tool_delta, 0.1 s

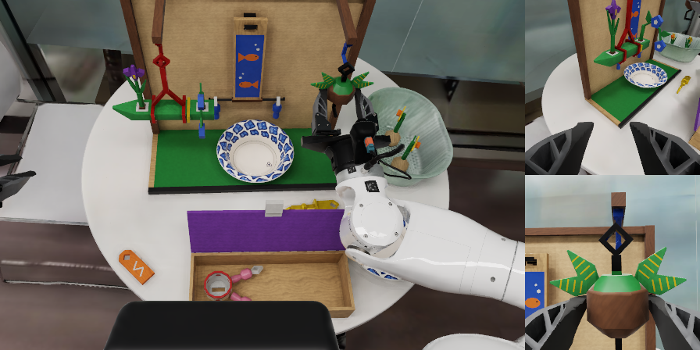R 170 548 527, -7 -25 97, 100 0 7, 45. L -336 576 366, 58 47 67, 76 0 -65, 30. Camera 847, 5 84 54, 100 -6 0

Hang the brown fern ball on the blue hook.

R500501503500500500455 L500500500500500500501
